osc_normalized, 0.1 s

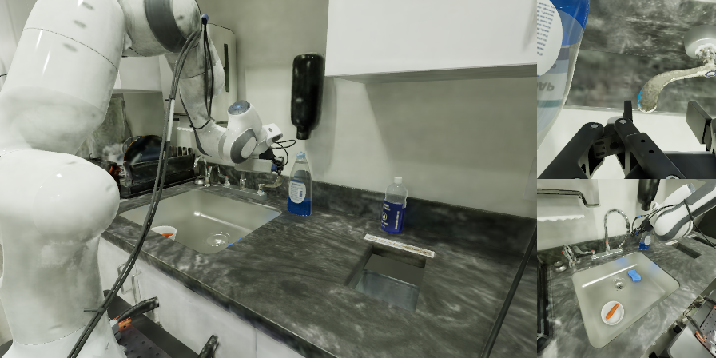R 746 106 141, 69 9 -72, -14 99 -1, 54. Camera -100 -441 395, 80 54 -27, 56 -83 0

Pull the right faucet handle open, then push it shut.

[0.050, 0.003, -0.040, 0.001, 0.001, -0.008, -0.23]
